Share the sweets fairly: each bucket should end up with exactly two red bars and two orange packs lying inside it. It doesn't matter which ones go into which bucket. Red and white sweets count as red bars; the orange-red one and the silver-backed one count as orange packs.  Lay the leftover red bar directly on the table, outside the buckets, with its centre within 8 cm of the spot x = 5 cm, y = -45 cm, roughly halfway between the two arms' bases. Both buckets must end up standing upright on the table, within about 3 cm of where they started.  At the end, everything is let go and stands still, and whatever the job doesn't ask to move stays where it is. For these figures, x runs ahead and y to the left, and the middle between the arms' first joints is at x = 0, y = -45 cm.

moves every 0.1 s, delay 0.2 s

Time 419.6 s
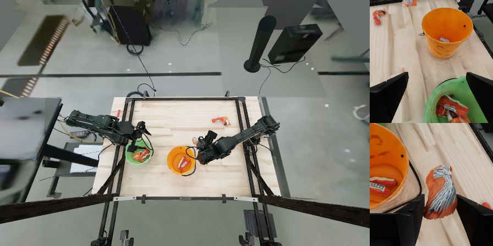C567 R518717308456581540537476590041 L445705308569571484478500403079

R457530462487471483490
R463540469486473483490
R474539479488480486490
R482533486490485489490
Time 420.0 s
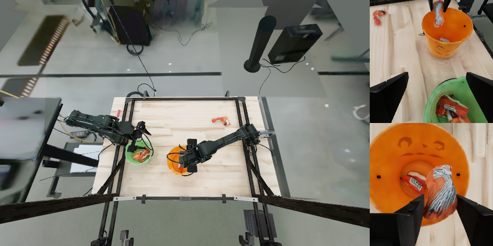C567 R500724291466594511495486599041 L445705308569571484478500403079

R490525492495491492490
R494520496498495493490
R498514499500498494490
R499509500500499496490
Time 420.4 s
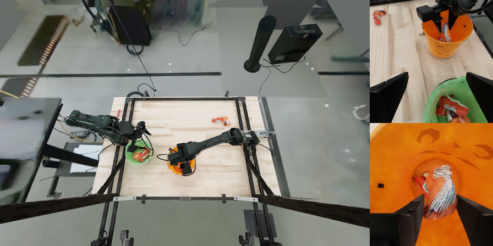C567 R493737286481598495475500597041 L445705308569571484478500403079

R500505500
hold
hold
hold
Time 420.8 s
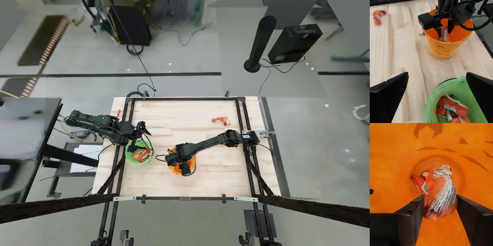C567 R493741286486599495474501597041 L445705308569571484478500403079

hold
R500498499500500500514
R500497500500500500511
R499497500500500500509
R500498500
R501486501500500504500
